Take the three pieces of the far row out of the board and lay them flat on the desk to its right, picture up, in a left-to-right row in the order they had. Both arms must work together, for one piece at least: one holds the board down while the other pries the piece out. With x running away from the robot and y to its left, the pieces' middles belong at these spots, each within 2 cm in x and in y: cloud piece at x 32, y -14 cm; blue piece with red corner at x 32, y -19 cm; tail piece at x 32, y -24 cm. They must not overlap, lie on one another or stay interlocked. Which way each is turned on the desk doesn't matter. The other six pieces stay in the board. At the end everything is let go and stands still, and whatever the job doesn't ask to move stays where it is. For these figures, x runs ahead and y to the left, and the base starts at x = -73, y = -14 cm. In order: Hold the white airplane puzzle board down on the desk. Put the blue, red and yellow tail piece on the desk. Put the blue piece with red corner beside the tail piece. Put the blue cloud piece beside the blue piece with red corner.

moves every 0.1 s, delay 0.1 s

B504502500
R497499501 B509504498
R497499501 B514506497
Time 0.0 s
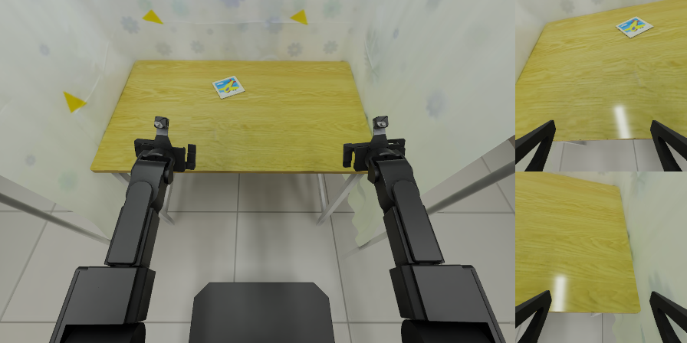C560 R577631347511554584598482499099e581606230 L440631347493554584599516498099e432606230

B517507497
B519509497
B519510497
B519511496
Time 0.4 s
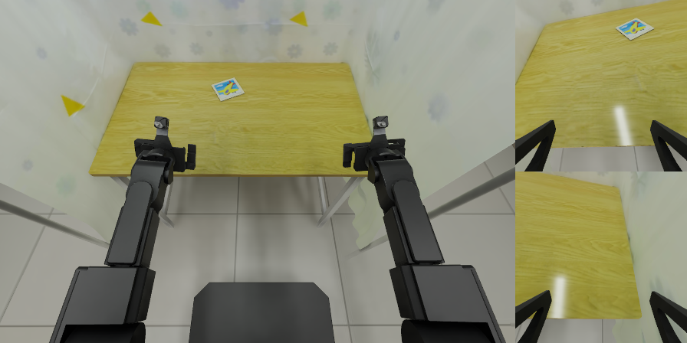C561 R575633348512554584598482498099e578608230 L438633349493554584599516497099e429608232

B519511496
B519511496
B519511496
B519511497
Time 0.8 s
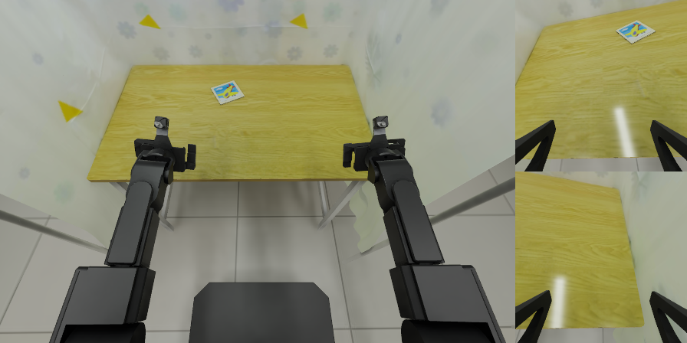C560 R576632349511554584598482499099e580606232 L439632349493554584599516498099e431607232

B519511497
B519511496
B519512496
B519512496
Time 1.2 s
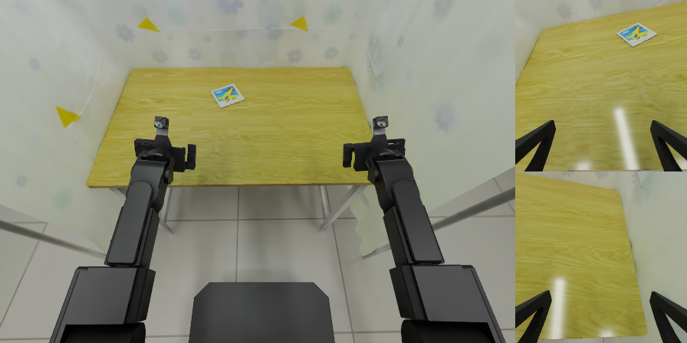C560 R580634349511554584598482498099e584609231 L443634348493554584599516498099e435609231

B519512496
B519511497
B519511496
B519511496
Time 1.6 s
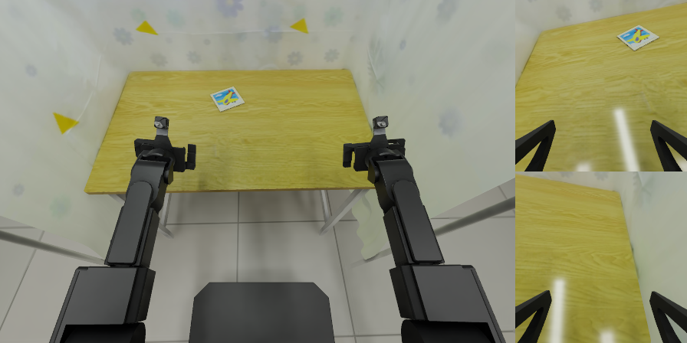C559 R577631352511554584598482499099e581606234 L440631351493554584599516498099e432607234

B519511496
B519511496
B519511497
B519511497
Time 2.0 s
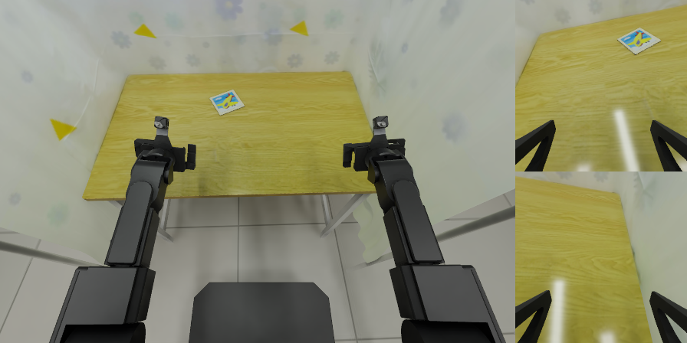C560 R577629350511554584598482499099e582604233 L441630350493554584599516498099e433605232

B519511496
B519511496
B519511496
B519511496
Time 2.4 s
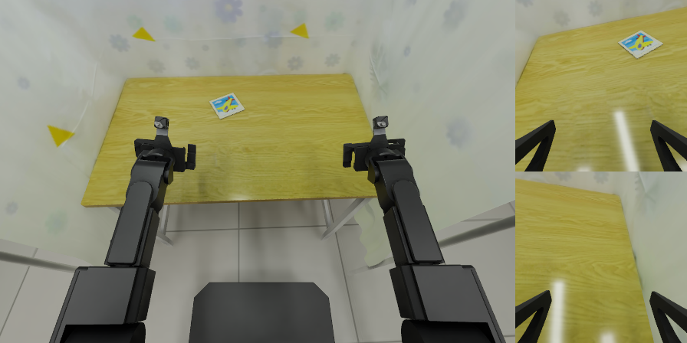C560 R578632349511554584598482499099e582606231 L441632348492554584599516499099e434607231

B519511496
B519511497
B519512497
B519512496
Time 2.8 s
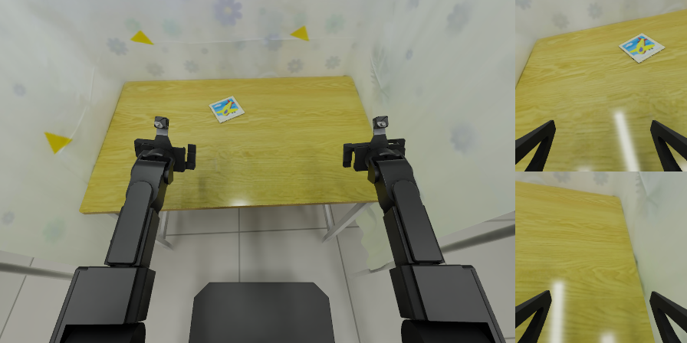C560 R578630349511554584598482498099e582605232 L442630349493554584599516498099e434606232

B519512496
B519511496
B518511496
B518511497
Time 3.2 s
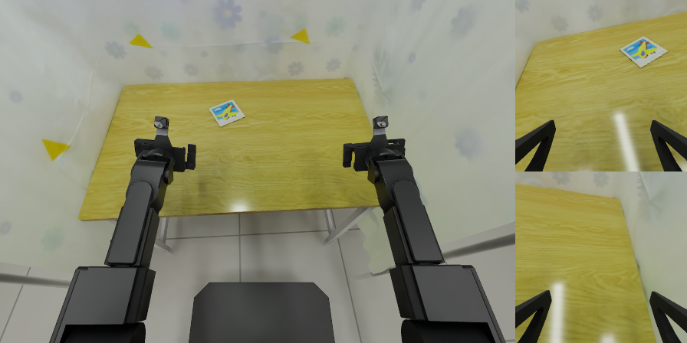C560 R578630346511554584598482499099e582605228 L442630346493554584599516498099e434605228

B518511497
B519511496
B519511496
B519511496
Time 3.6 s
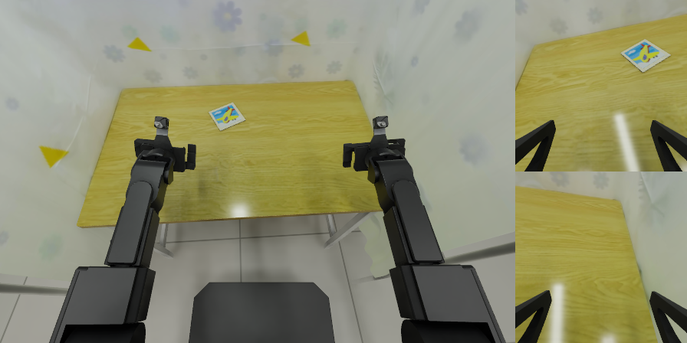C560 R578631349510554584598482500099e584606232 L442631347492554584599516499099e435606230

B519511496
B519511496
B519511497
B519511497
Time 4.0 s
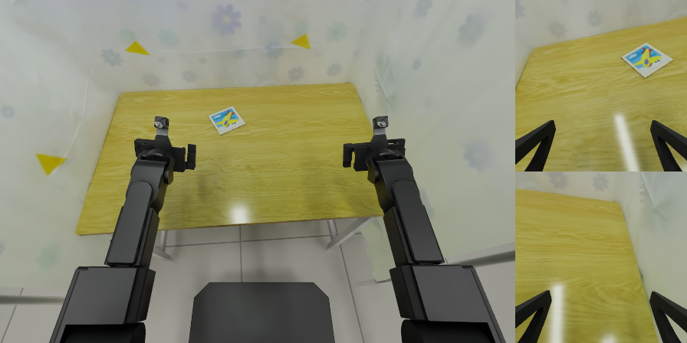C560 R575628350510554584598482499099e580602232 L439628348492554584599516499099e432603231

B519512496
B519512496
B518512496
B518511496
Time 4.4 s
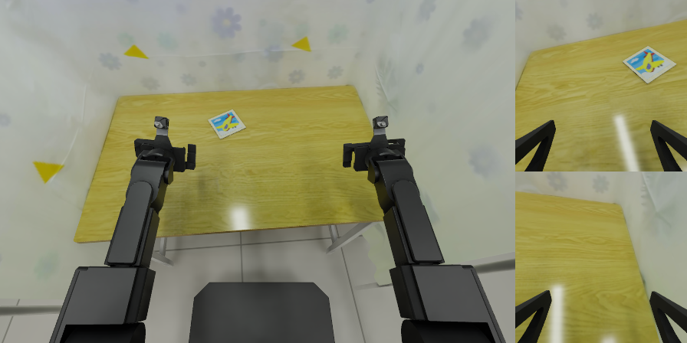C560 R577633350511554584598482499099e581608232 L440633349492554584599516499099e433608231

B518511497
B519511497
B519511496
B519511496
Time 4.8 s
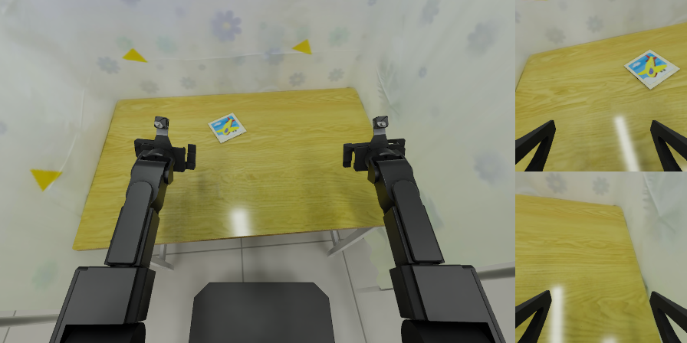C560 R577631349510554584598482500099e582606232 L441632348492554584599516499099e434607230

B519511496
B519511496
B519511496
B519511497
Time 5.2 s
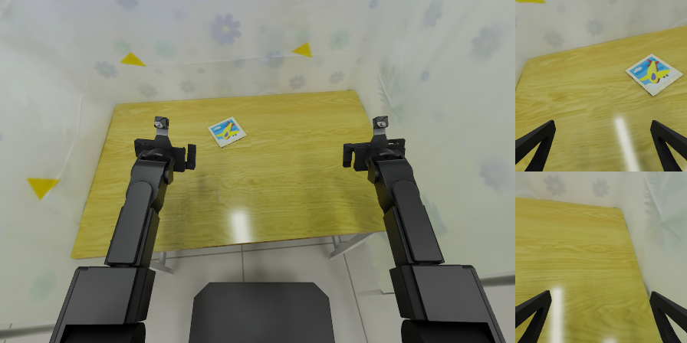C560 R578630349511554584598482498099e582604231 L442630349493554584599516498099e433605231

B518512497
B518512497
B518512496
B519511496
